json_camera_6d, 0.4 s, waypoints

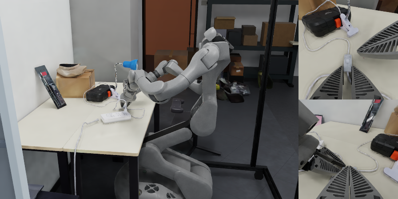R -147 -20 2184, -77 63 -6, -34 -32 88, 0. L -174 42 2163, -24 47 85, 93 -12 34, 23. Camera 803, 0 -94 -34
{"right": {"position": [-0.147, -0.020, 2.184], "rotation": [-0.536, -0.707, -0.461, -0.335, -0.324, 0.885], "gripper": 0.000}, "left": {"position": [-0.174, 0.042, 2.163], "rotation": [-0.259, -0.876, 0.407, 0.934, -0.120, 0.335], "gripper": 0.023}}

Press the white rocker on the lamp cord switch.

{"right": {"position": [-0.141, -0.024, 2.188], "rotation": [-0.542, -0.705, -0.458, -0.330, -0.322, 0.887], "gripper": 0.000}, "left": {"position": [-0.174, 0.042, 2.163], "rotation": [-0.259, -0.876, 0.407, 0.934, -0.120, 0.335], "gripper": 0.015}}
